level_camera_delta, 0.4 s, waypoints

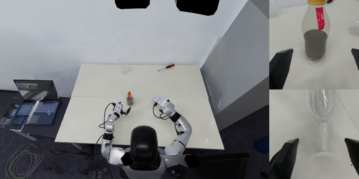R 201 958 507, -6 88 47, 65 -32 68, 65. L -87 946 509, 51 26 82, 85 -3 -52, 82. Camera 1043, -1 82 57, 100 2 0

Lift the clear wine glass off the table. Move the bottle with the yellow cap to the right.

R502502509496499491491 L500499501500500501500
